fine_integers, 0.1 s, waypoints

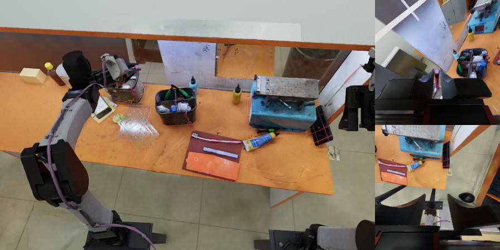R 280 -358 319, 47 0 -88, 2 -100 1, 62. L 519 259 268, 58 -81 -13, -73 -44 -53, 16. Camera -2 4 854, 45 10 -89, 6 -99 -8
27971,-35777,31896,30461,328,7664,6162,51912,25934,26809,15875,-15002,18888,1580

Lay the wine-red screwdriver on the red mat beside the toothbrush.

28010,-35765,31882,30463,392,7654,6062,48533,23215,28230,15919,-14906,19129,0
